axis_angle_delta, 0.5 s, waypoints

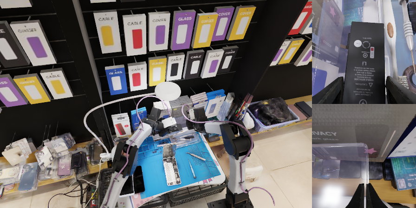R 516 -270 43, 70 8 -71, 9 -100 -2, 2. L 484 -119 52, 18 -69 -70, -98 -11 -14, 47. Camera -139 99 1000, 66 -14 -74, -21 -98 0

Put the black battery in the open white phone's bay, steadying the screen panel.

right position: -0.7 -0.4 -1.3; rotation: -0.15 0.97 -0.19 5.7; gripper: 0.0
left position: 1.1 -1.2 8.1; rotation: -0.65 -0.75 -0.13 11.2; gripper: 3.7
